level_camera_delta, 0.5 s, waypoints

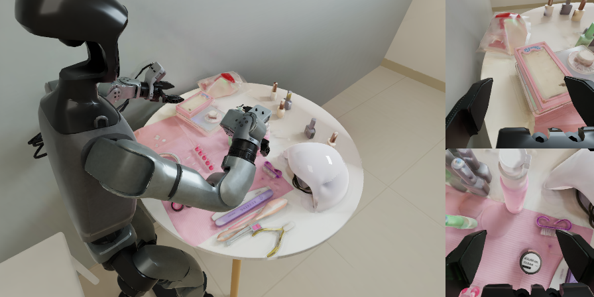R 90 547 503, 36 85 39, 74 0 -67, 79. L -157 543 745, 80 42 43, 48 -1 -88, 81. Camera 626, 0 74 67, 100 0 0

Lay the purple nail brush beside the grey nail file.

R550535467499520501501 L500500500500500500501
